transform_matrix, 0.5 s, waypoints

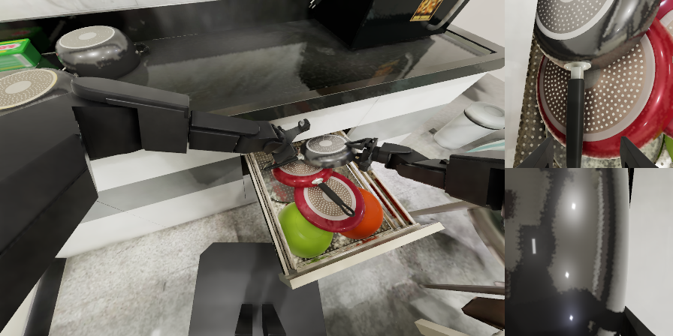R 621 -371 -213, 57 68 -46, 40 25 88, 45. L 553 -104 -131, 30 -56 -77, -93 -36 -10, 43. Base. Camera 219 23 323, 50 0 -87, 0 -100 0
right matrix: -0.715 0.403 0.572 0.621 0.687 0.253 0.681 -0.371 0.129 0.880 -0.458 -0.213; gripper: 0.045
left matrix: 0.225 -0.926 0.302 0.553 -0.741 -0.364 -0.564 -0.104 0.632 -0.097 -0.769 -0.131; gripper: 0.043
base: 0.000 0.000 0.000

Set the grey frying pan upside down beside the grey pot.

right matrix: -0.714 0.405 0.571 0.619 0.689 0.263 0.675 -0.373 0.123 0.876 -0.467 -0.215; gripper: 0.010
left matrix: 0.165 -0.929 0.331 0.561 -0.727 -0.341 -0.596 -0.100 0.667 -0.142 -0.732 -0.173; gripper: 0.044
